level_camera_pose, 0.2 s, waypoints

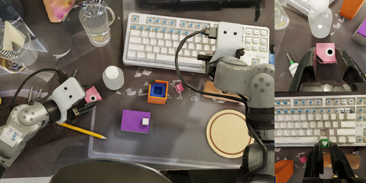R 176 656 226, 4 88 47, 99 1 -12, 13. L -110 697 153, 67 60 45, 55 1 -84, 35. Camera 729, 0 97 23, 100 0 0
R544664307504588547599501488013 L473674288567560545555501416035

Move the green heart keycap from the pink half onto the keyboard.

R544664307504588547599502488000 L473674288567560544555501416000
